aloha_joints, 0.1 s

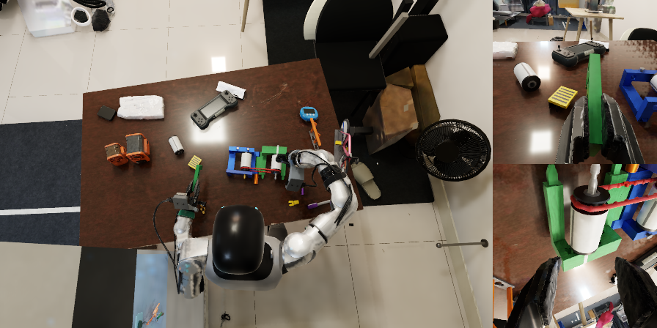R joints -86 -64 78 20 -34 -51 29, 335 -140 106, 28 34 -90, 9 92 37, 50. L joints 22 11 14 -25 -19 -4 -23, 248 192 99, 98 -18 -2, -18 -98 2, 12. Camera 1 -12 1078, 31 2 -95, 1 -100 -1
[0.390, 0.186, 0.244, -0.434, -0.328, -0.074, -0.406, 0.15, -1.502, -1.116, 1.366, 0.352, -0.596, -0.886, 0.499, 0.64]

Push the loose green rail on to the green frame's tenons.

[0.254, 0.225, 0.192, -0.336, -0.326, -0.133, -0.498, 0.00, -1.502, -1.116, 1.366, 0.352, -0.596, -0.886, 0.499, 0.63]
